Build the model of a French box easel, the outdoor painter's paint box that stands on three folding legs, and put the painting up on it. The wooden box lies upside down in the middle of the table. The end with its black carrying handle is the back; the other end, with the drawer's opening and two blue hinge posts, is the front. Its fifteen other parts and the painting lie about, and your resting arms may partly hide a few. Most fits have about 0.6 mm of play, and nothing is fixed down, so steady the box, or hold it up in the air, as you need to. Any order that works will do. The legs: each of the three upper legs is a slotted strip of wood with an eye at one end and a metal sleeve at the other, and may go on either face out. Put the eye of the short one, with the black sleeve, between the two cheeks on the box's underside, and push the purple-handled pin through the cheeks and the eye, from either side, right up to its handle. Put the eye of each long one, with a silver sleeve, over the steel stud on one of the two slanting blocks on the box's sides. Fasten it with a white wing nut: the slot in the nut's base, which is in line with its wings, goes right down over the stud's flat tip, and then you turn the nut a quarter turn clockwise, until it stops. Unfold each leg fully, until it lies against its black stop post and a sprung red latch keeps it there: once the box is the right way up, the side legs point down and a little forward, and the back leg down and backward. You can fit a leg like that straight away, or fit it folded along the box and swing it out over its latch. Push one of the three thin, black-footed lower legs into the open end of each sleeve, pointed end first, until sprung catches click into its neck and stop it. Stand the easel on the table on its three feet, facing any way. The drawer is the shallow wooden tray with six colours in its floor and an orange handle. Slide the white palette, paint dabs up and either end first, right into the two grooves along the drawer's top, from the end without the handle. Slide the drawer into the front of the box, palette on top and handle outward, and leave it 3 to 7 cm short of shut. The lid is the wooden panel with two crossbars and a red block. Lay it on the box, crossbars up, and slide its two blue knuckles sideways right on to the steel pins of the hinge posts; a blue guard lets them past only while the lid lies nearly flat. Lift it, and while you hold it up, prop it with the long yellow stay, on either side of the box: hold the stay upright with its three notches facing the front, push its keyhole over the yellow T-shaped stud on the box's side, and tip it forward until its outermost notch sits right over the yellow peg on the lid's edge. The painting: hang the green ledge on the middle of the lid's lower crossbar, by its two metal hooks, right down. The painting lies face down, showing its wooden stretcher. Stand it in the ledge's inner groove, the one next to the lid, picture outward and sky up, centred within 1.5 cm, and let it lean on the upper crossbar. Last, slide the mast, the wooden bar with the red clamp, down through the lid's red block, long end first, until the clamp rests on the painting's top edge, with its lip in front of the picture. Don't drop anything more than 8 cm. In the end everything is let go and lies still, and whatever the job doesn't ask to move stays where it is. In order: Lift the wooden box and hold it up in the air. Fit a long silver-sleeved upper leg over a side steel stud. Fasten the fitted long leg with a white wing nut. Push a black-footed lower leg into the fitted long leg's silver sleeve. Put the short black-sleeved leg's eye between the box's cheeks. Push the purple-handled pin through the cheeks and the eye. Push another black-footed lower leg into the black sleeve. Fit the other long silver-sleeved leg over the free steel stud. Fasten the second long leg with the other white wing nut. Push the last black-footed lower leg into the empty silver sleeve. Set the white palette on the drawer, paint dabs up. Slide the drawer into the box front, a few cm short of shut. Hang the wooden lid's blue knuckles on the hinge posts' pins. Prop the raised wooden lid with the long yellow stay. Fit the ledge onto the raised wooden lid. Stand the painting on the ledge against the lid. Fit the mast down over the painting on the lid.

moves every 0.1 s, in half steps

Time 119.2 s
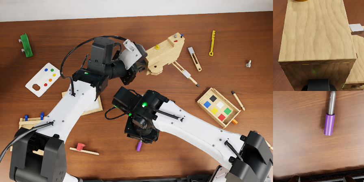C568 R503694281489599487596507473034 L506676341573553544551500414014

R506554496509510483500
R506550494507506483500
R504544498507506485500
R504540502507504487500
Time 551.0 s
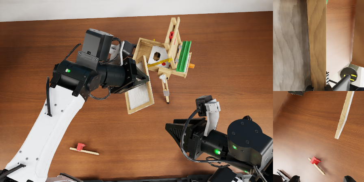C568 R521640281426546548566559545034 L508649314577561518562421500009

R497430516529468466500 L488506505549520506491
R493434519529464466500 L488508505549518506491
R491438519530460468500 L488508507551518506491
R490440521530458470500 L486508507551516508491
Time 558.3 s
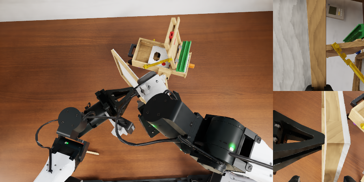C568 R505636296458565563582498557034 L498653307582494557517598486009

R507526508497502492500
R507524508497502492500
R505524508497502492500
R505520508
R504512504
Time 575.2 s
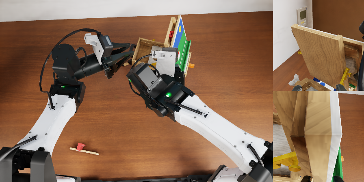C568 R532663334538548579591468475018 L496645337591500542542499409027

R487496465
R483490461506502504500
R486484473508502505500
R492482479511504507500
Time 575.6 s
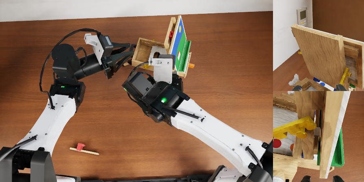C568 R530665329539549578591465477018 L496645337591500542542499409027

R494480478510504505500
R492480477510502505500
R492478479510502505500
R496478480510504505500
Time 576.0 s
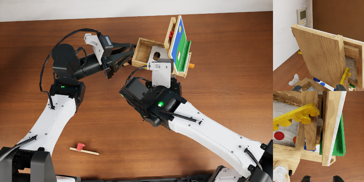C568 R529665326539549578591465477018 L496645337591500542542499409027

R496476480510504505500
R495476482511502507500
R493474488513502507500
R495474492513502507500
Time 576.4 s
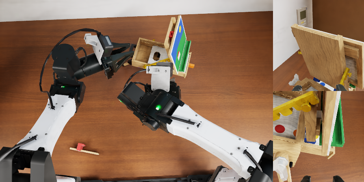C568 R529665323539549578591466476018 L496645337591500542542499409027

R498474494510502505500
R500474496510502505500
R500474498510502505500
R498474498510502505500
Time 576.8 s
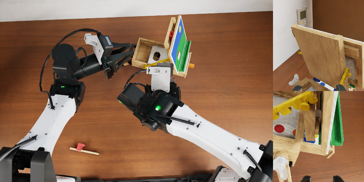C568 R529665323539549578591466475018 L496645337591500542542499409027

R498474498508500503500
R498476498508500505500
R498480500506500504500
R498486500
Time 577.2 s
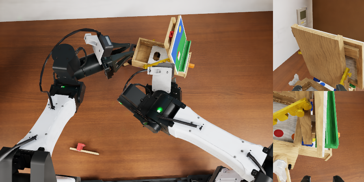C568 R529663323539547579591468474018 L496645337591500542542499409027

R498494502
R498496502
hold
hold
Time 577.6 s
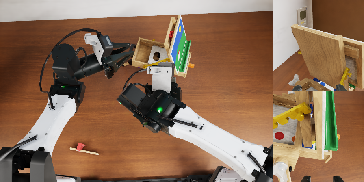C568 R529662323539546580591469474018 L496645337591500542542499409027

hold
hold
hold
L481506511486494503515
L462512523472486504515
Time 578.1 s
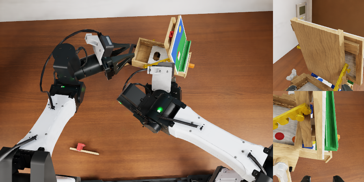C568 R529662323539546580591469474018 L496648337591505542542492410038

L458516531468480506507
L455510540474476506500
L461520537475474508500
L463532537473474510500
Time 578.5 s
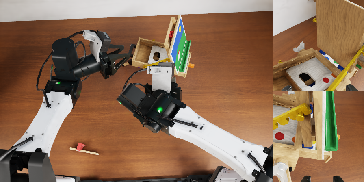C568 R529662323539546580591469474018 L492655340586519548551474418041

L463544535469474512500
L460550533469474514500
L460552527469474516500
L460554523471476518500
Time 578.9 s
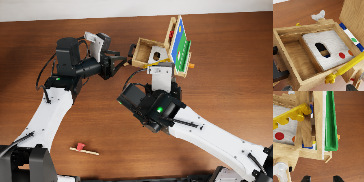C568 R528662323539546580591469474018 L488667342578538550562460433041

L461554517471478520500
L463556513469480520500
L462554505470482522500
L462554499472484522500
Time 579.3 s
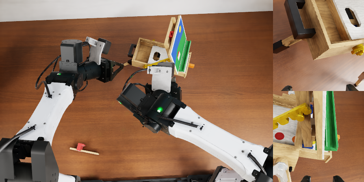C568 R528662323539546580591469474018 L484679341568557545573453450041

L461552493472484524500
L461552489470486526500
L461550483470488526500
L460548481472490526500
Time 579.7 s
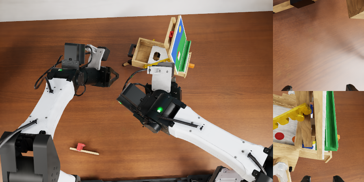C568 R528662323539546580591469474018 L479690335557575534582453466041

L460546473470492528500
L460544469470494528500
L459538465470496528500
L461536461470498528500
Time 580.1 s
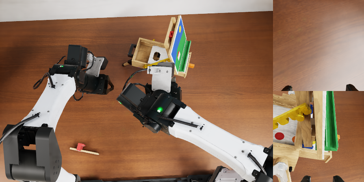C568 R528662323539546580591469474018 L473699327544588517589460480041

L463530459470500528500
L462528455470502528500
L462522451468504529500
L462518447466506531500
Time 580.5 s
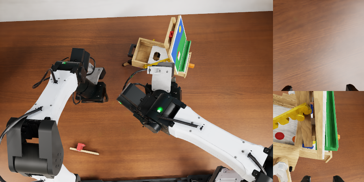C568 R528662323538547580591469474018 L467704316530595496594470488041

L462512449468508530500
L460508449468510529500
L458504449468510529500
L458500449468512529500
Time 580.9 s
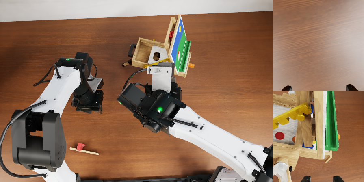C568 R528662323538547580591469474018 L461706305515595473598481490041

L458494449468514529500
L458490453468514527500
L470492472479512520500
L472492478483512515500
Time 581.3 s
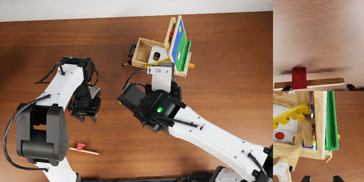C568 R528662323538547580591469474018 L456705297502590455599491487041

L474488478481512515500
L476488476479512514500
L481492485487510511500
L483492487489508509500
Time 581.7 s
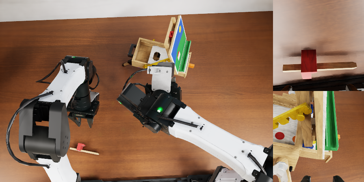C568 R528662323538547580591469474018 L453704292494584446599496484041

L485492487486508507500
L487494485485508507500
L489496487486508507500
L489494489488508507500
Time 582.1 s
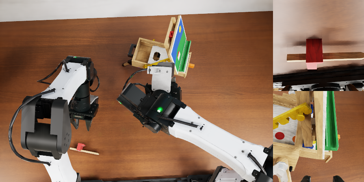C568 R528662323538547580591469474018 L452703290490580440598498481041

L487492487486508505500
L489494491490506505500
L494496496494504502500
L496496500
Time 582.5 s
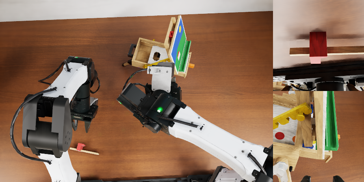C568 R528662323538547580591469474018 L450703288487577437598500480041

L498496500
L498494500
L498494500
L498496502
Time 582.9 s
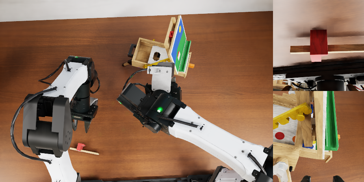C568 R528662323538547580591469474018 L450703288487576437598500479041

hold
hold
hold
hold
L497524482500498500500
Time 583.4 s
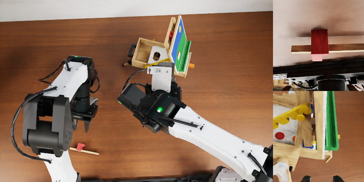C568 R528662323538547580591469474018 L450703289487576437598500479041

L494542470500496500500
L491540463
L491532463498494500500
L491530467500494500500
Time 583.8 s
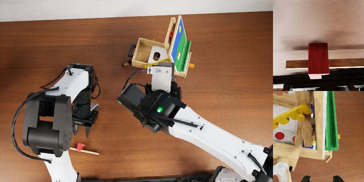C568 R528662323538547580591469474018 L450710284487576436598499479041

L494528468502494500500
L494522470502494500500
L494516476502494500500
L495506482502494500500
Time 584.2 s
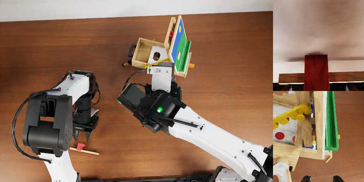C568 R528662323538547580591469474018 L449714281487575435598499479041

L493506486504494500500
L493510488504494500500
L493510488504494502500
L493510488502494502500
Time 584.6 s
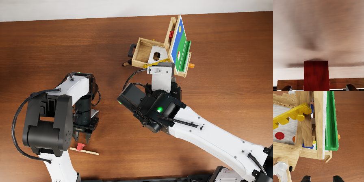C568 R528662323538547580591469474018 L449716280487576436598499479041

L493512486502494502500
L493512486502494502500
L493508485500494502500
L493504486500494500500
